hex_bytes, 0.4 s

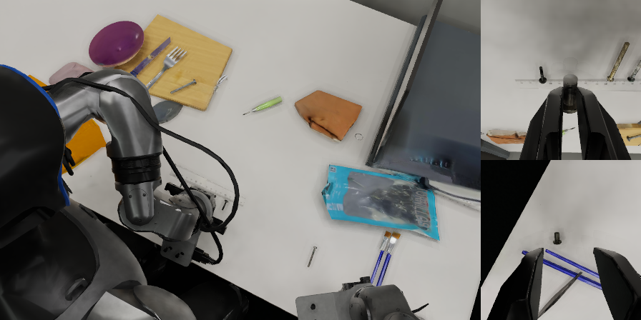R 168 711 15, -1 100 2, -12 -2 99, 39. L -58 719 188, 16 91 38, -91 -1 41, 10. Camera 756, 0 94 35, 100 0 0

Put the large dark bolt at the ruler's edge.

8098027F980B80D7F5828800800800800800800FA8
